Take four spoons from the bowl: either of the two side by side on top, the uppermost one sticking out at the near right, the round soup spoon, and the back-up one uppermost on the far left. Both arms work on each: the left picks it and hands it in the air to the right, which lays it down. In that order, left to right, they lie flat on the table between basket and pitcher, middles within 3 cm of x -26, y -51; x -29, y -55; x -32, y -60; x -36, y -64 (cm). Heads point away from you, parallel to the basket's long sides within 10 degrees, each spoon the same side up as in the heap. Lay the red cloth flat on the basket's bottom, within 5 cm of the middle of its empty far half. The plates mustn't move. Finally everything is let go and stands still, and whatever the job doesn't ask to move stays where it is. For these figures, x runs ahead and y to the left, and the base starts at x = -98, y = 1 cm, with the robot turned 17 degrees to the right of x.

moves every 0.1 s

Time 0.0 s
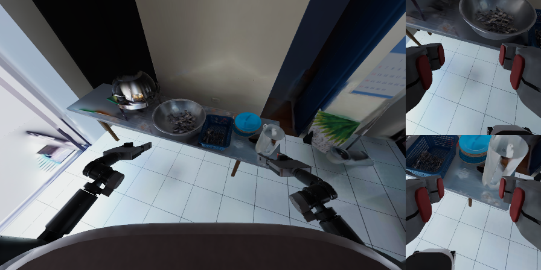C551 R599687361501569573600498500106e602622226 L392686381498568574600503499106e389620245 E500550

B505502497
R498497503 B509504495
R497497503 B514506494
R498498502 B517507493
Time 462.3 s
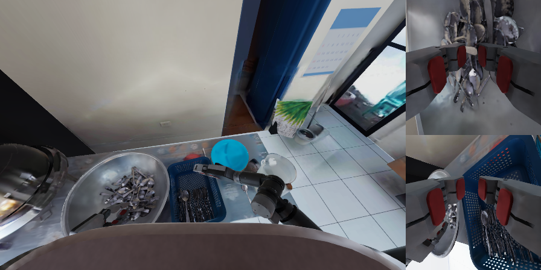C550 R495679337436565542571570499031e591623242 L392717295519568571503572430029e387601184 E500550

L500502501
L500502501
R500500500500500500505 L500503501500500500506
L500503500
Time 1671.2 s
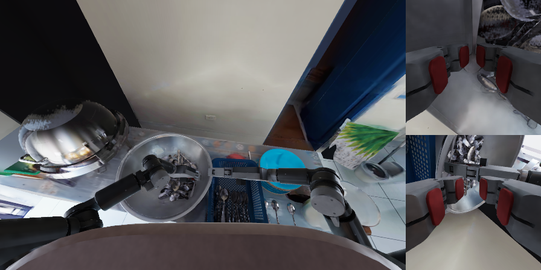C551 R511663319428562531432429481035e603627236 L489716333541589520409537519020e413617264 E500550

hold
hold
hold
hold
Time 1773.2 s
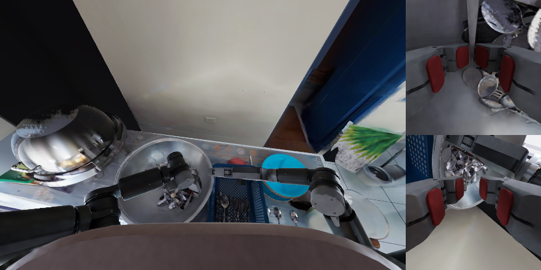C551 R510663316427561531432429481032e601628233 L482720309510599499409510541012e428605269 E500550

hold
hold
R500501500500500500506
hold
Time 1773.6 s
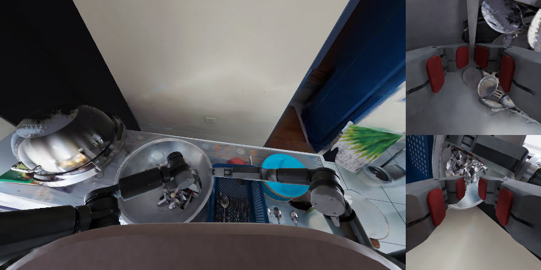C551 R510663316427561531432429481030e601628233 L482720309510599499409510541012e428605269 E500550

hold
hold
hold
hold
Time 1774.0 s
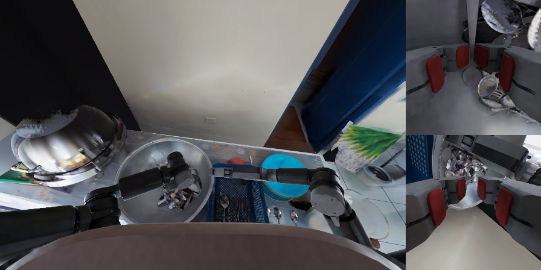C551 R510663316427561531432429481027e601628233 L482720309510599499409510541012e428605269 E500550

R500500500500500500507
hold
hold
R500500500500500500505
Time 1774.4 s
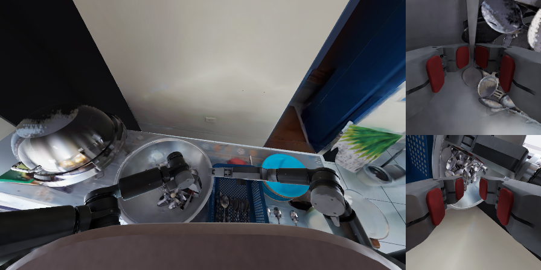C551 R510663316427561531432429481034e601628233 L482720309510599499409510541012e428605269 E500550

hold
hold
hold
hold
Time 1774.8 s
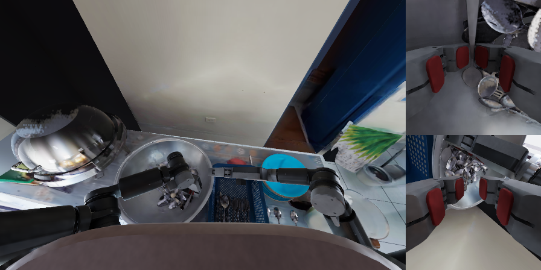C551 R510663316427561531432429481031e601628233 L482720309510599499409510541012e428605269 E500550

hold
hold
hold
hold
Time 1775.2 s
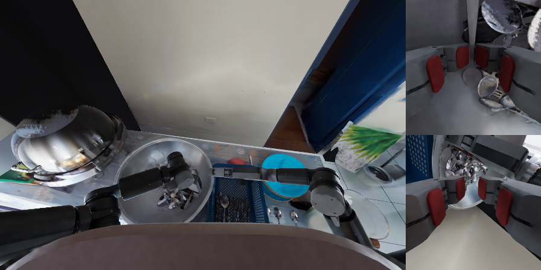C551 R510663316427561531432429481029e601628233 L482720309510599499409510541012e428605269 E500550

hold
R500500500500500500507
hold
hold
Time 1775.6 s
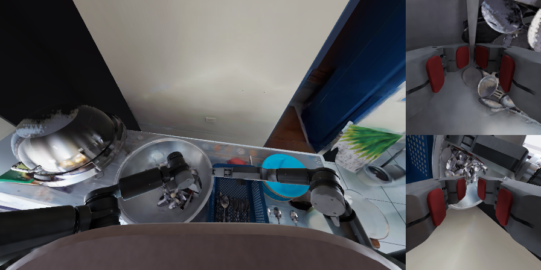C551 R510663316427561531432429481031e601628233 L482720309510599499409510541012e428605269 E500550

R500500500500500500507
hold
hold
R500500500500500500506
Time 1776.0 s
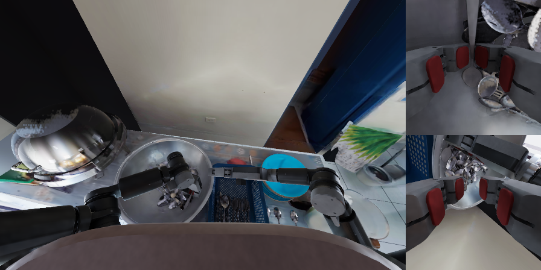C551 R510663316427561531432429481034e601628233 L482720309510599499409510541012e428605269 E500550

hold
hold
hold
hold
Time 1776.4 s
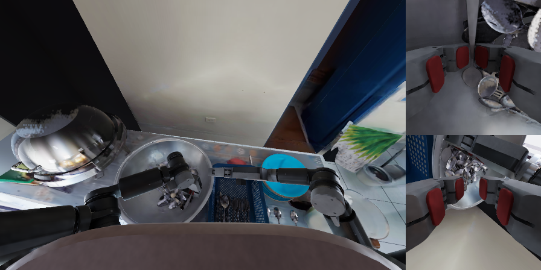C551 R510663316427561531432429481034e601628233 L482720309510599499409510541012e428605269 E500550

hold
hold
hold
hold
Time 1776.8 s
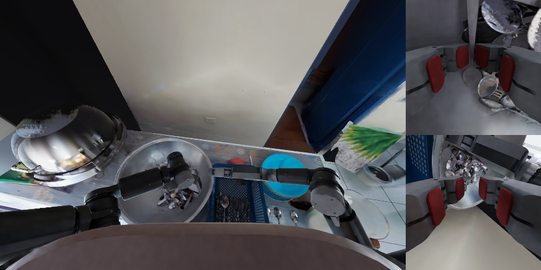C551 R510663316427561531432429481030e601628233 L482720309510599499409510541012e428605269 E500550

hold
R500500500500500500505
hold
hold
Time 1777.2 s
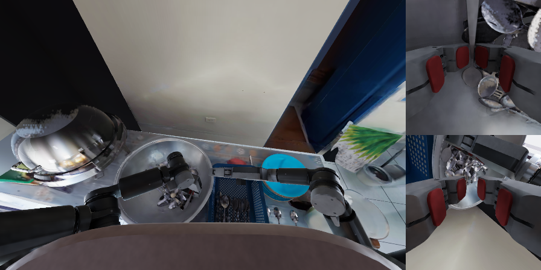C551 R510663316427561531432429481027e601628233 L482720309510599499409510541012e428605269 E500550

hold
hold
hold
hold
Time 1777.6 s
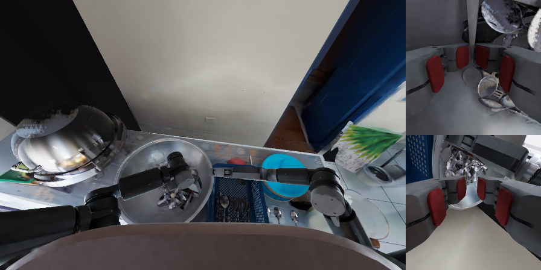C551 R510663316427561531432429481027e601628233 L482720309510599499409510541012e428605269 E500550

R500500500500500500507
hold
hold
R500500500500500500506
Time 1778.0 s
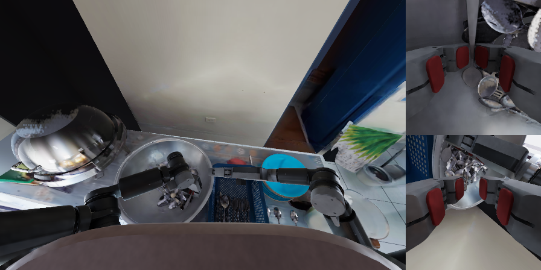C551 R510663316427561531432429481034e601628233 L482720309510599499409510541012e428605269 E500550

hold
hold
hold
hold
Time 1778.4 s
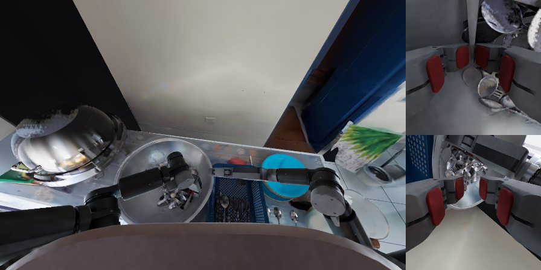C551 R510663316427561531432429481034e601628233 L482720309510599499409510541012e428605269 E500550

hold
hold
R500500500500500500506
R500500500
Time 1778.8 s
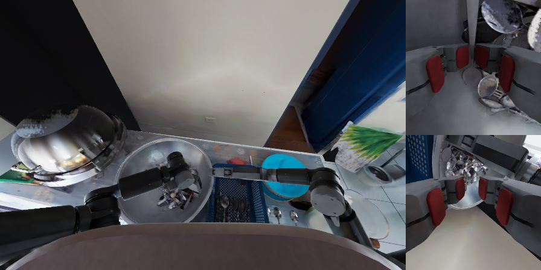C551 R510663316427561531432429481029e601628233 L482720309510599499409510541012e428605269 E500550

hold
R500500500500500500507
hold
hold
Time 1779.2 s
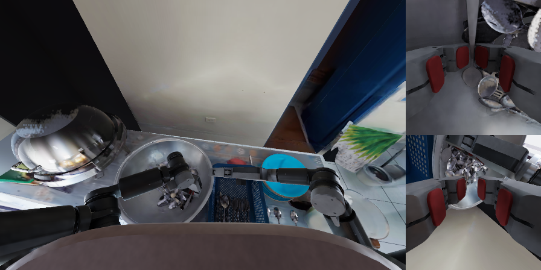C551 R510663316427561531432429481030e601628233 L482720309510599499409510541012e428605269 E500550

hold
hold
hold
hold
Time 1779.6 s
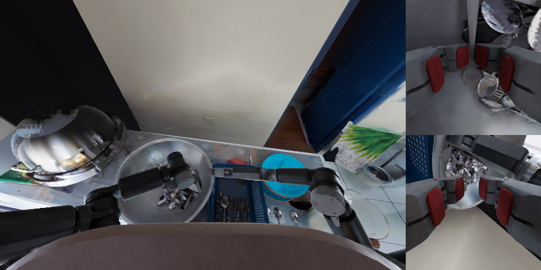C551 R510663316427561531432429481033e601628233 L482720309510599499409510541012e428605269 E500550

hold
hold
hold
R500501500500500500506
